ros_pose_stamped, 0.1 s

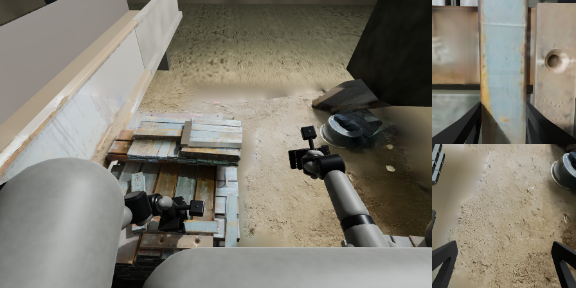R 597 -275 106, 74 -12 -66, 3 -98 21, 89. L 364 168 19, -3 -35 -94, -100 4 1, 42. Base. Camera 64 61 717, 69 0 -72, 0 -100 0
right_pose: {position: {x: 0.5967, y: -0.2755, z: 0.1056}, orientation: {x: 0.909, y: 0.054, z: 0.403, w: 0.090}}
right_gripper: {position: 0.0892}
left_pose: {position: {x: 0.3642, y: 0.1680, z: 0.0191}, orientation: {x: 0.684, y: -0.708, z: 0.117, w: 0.132}}
left_gripper: {position: 0.0416}
base: {forward: 0.0000, left: 0.0000, turn_left: 0.000}

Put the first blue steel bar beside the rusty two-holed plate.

right_pose: {position: {x: 0.5967, y: -0.2754, z: 0.1055}, orientation: {x: 0.909, y: 0.054, z: 0.403, w: 0.091}}
left_pose: {position: {x: 0.3662, y: 0.1673, z: 0.0210}, orientation: {x: 0.683, y: -0.709, z: 0.119, w: 0.130}}
left_gripper: {position: 0.0246}
base: {forward: -0.0001, left: 0.0000, turn_left: 0.000}
